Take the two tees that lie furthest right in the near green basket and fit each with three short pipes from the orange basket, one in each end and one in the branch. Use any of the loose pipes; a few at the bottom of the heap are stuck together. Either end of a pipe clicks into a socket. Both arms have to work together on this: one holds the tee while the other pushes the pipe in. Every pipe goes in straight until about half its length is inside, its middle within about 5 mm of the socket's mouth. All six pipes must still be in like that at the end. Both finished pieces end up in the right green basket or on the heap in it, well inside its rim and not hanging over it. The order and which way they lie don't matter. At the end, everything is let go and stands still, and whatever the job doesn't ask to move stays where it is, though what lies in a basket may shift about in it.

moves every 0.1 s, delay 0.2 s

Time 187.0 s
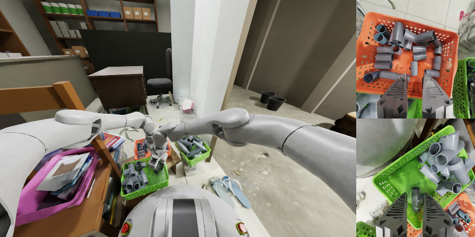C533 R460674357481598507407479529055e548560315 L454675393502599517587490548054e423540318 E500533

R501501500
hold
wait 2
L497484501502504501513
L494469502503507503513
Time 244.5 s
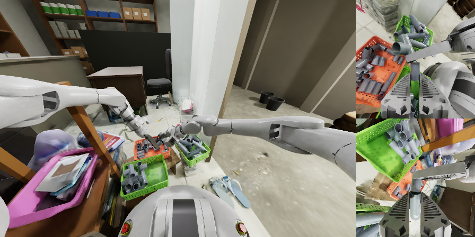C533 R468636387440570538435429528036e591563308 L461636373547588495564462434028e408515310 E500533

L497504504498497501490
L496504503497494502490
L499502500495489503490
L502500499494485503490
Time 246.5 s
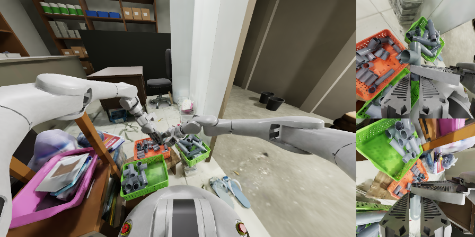C533 R469636388441571539435430529036e591564308 L468636380541591494584460464028e427516319 E500533

R496498497 L502499507
R496498497 L501499506
R496498497 L501499506
R495498496 L501499506
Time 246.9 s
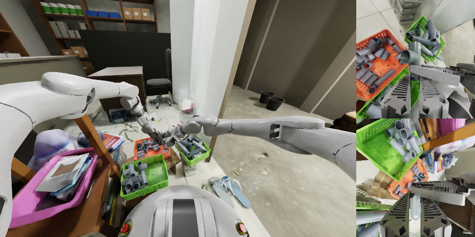C533 R469636388442571540435430529036e591564308 L468636381541591494584460464027e429516320 E500533

R495498496 L501499505
R496499496 L501499505
R496499496 L501499505
R498500498 L501500503501500500517
R500501501500500500490 L500500500500501500517
L495497492500501500516
L489495483
L481494483502496502500
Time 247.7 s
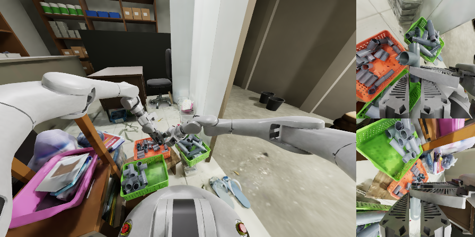C533 R469636388441571539435430528036e591564308 L468636381541591494584460463039e430516320 E500533

L475495486504493504500
R508500498504494498490 L471500499504490505500e469486482
R515499496509488497490 L472504512505488506500e483491489
R519497497512485497490 L477506520507487508500
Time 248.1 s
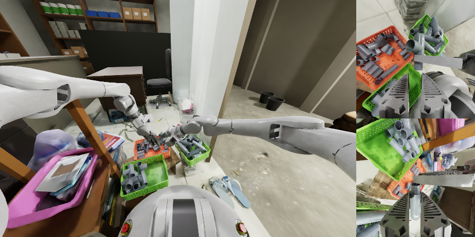C533 R469636388441570539434430527036e592563308 L460636375536593499588465467042e415511313 E500533

R519497498512485497490 L482507519506487508500
R517498497511485496490 L482509518505488507500
R516498498511485496490 L483509518505488507500
R516498500511485496490 L484509517505487507500
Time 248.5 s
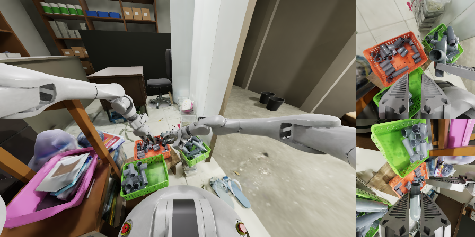C533 R474636386436567537429430505036e598561306 L452638381526596511595476479042e410509310 E500533

R516499499511486496490 L485509516506488508500
R516500499512486497490e509498495 L484510515506488508500
R515501499511485497490e508499495 L486511514505487507500
R514505498510486496490 L485513514505487507500
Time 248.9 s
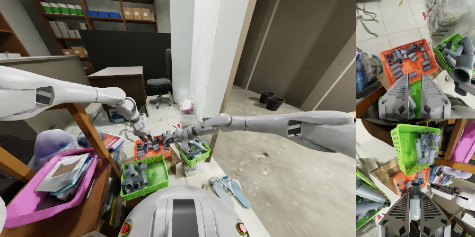C533 R479635384432565534427435479036e601557305 L445642389513597522599488494042e409510309 E500533

R512508498511486496490 L486516513504488508500
R505509501511485497490 L488520512504488508500
R499511503511485496490 L488522512505488507500e510520510
R492510503511486496490 L488525511505488507500e513523511
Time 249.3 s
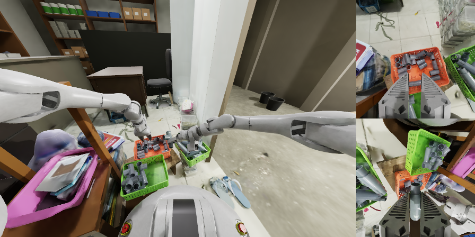C533 R483636383428563530432444453036e603557304 L438645397498595532599499512042e410512311 E500533

R490508502509487497490 L491527508503489507500
R493505503507491498490 L494521506502492505500
R495504504505494499490 L497518504501496502500
R495504503504495499490 L497516503500497501500
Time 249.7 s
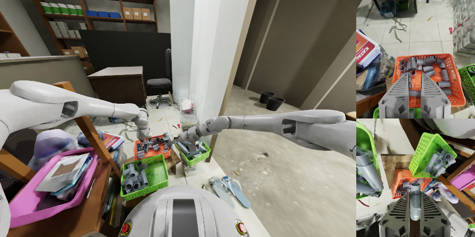C533 R481640384425562523442456432036e599557307 L433655403481591537595508529042e416521315 E500533

R496505502504495499490 L497515503
R496504501503496499490 L498512502500498501500
R498504502502497499490 L499510500e511503505
R498503501502498499490 L499508500e511500504
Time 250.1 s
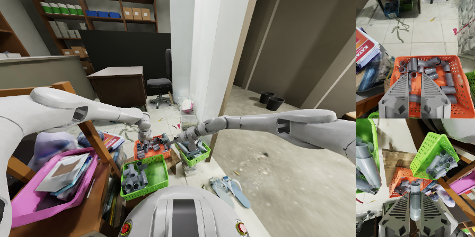C533 R479642385425562522446461425036e596557308 L431660406478590537594510533042e420525318 E500533

R499503501502498499490 L500504503501499500500
R499503501502498499490 L499504504
R499503501502498500490 L498507501
R499502501502498500490 L497508499499499501500
